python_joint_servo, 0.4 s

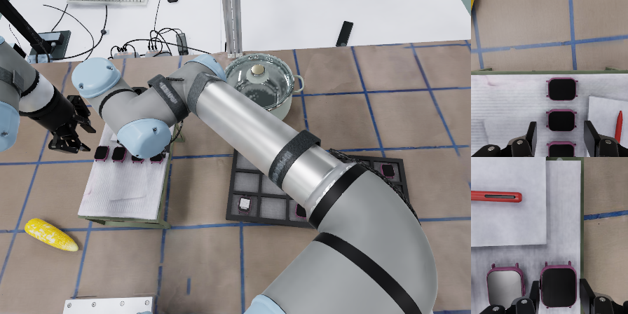R joints 131 -49 61 -102 -90 47, 491 226 166, 0 0 -100, -9 -100 0, 43. L joints -74 -89 -104 -76 90 -69, 496 372 254, 0 0 -100, 100 -9 0, 50. Camera 178 -25 813, 41 4 -91, -2 -100 -5
right.servo_j([2.287, -0.863, 1.058, -1.773, -1.578, 0.815])
right.gripper.move(0.043)
left.servo_j([-1.289, -1.554, -1.819, -1.326, 1.567, -1.211])
left.gripper.move(0.050)

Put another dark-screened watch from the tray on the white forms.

right.servo_j([2.290, -0.881, 0.977, -1.678, -1.584, 0.818])
right.gripper.move(0.049)
